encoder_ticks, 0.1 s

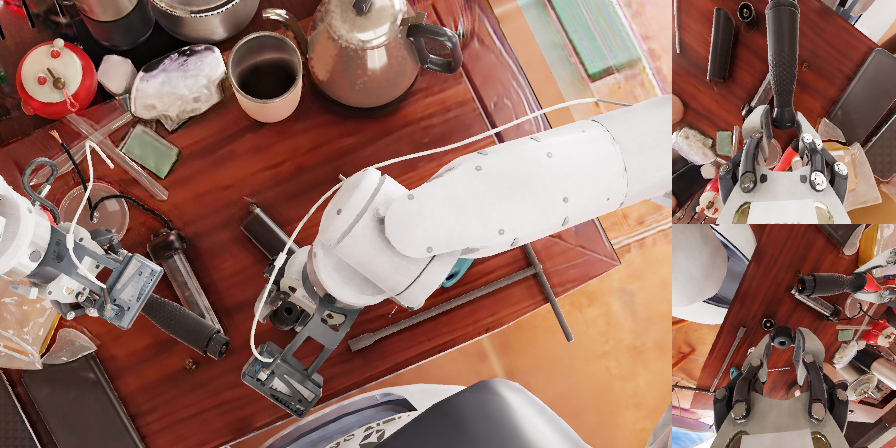R joints -12 -56 9 -122 -16 -36 75, 278 24 138, 1 41 -91, 80 54 25, 29. L joints -11 -51 39 -82 101 -46 58, 372 175 77, -38 -41 -83, -61 78 -11, 32. Camera 135 32 1205, 19 -8 -98, -38 -92 0
1915,1409,2152,655,1871,1637,2900,29,1927,1465,2493,1117,3197,1520,2704,32

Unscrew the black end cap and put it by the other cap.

1929,1319,2101,691,1884,1671,2959,16,1908,1419,2525,1133,3272,1561,2745,16
